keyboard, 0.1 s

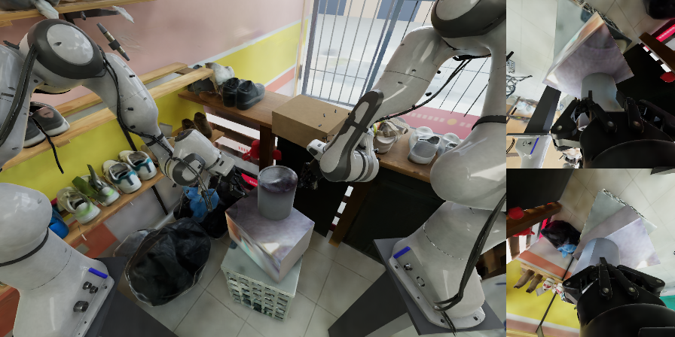R 181 672 607, -42 90 15, 7 19 -98, 0. L -47 678 590, 54 84 4, -8 0 100, 61. Camera 624, -2 69 73, 100 2 0

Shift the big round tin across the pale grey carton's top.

-
